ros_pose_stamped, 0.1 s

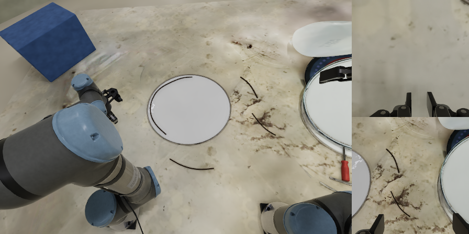R 374 -398 431, 49 -2 -87, -2 -100 1, 88. L 416 450 78, -1 -1 -100, -64 -77 1, 24. Camera -7 3 873, 49 12 -86, 7 -99 -10
right_pose: {position: {x: 0.3736, y: -0.3982, z: 0.4306}, orientation: {x: 0.968, y: -0.011, z: 0.252, w: 0.007}}
right_gripper: {position: 0.0876}
left_pose: {position: {x: 0.4155, y: 0.4497, z: 0.0777}, orientation: {x: 0.941, y: -0.339, z: -0.002, w: 0.004}}
left_gripper: {position: 0.0237}

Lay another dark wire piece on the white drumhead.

left_pose: {position: {x: 0.3217, y: 0.5236, z: 0.0725}, orientation: {x: 0.913, y: -0.408, z: -0.002, w: 0.003}}
left_gripper: {position: 0.0236}
